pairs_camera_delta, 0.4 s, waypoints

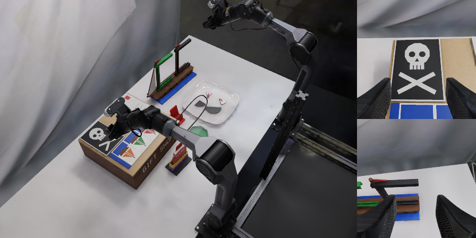R 132 -425 1340, -57 -1 82, 69 -56 47, 40. L -236 25 1119, -65 13 75, 54 -61 57, 58. Camera 1158, 0 -61 -79

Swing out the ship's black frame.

R: position x=-43 y=-7 z=+41 rotation rx=-2.2 ry=+3.0 rz=-2.1 grip=-21 | L: position x=-25 y=-7 z=+49 rotation rx=-2.9 ry=+1.7 rz=-1.0 grip=-12
